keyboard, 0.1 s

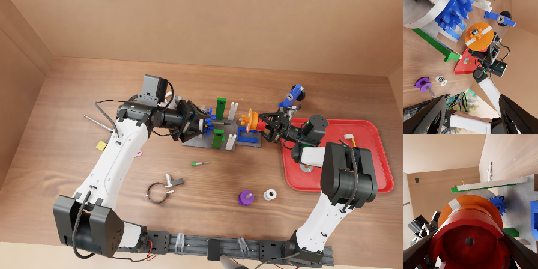R 224 747 376, -91 4 40, -2 99 -13, 63. L 12 624 306, 81 57 14, 43 -74 51, 59. Camera 868, 1 92 40, 100 -2 0

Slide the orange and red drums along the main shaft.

R> a5 f2 x15 L> a5 f2 s1 i4 e1 j1
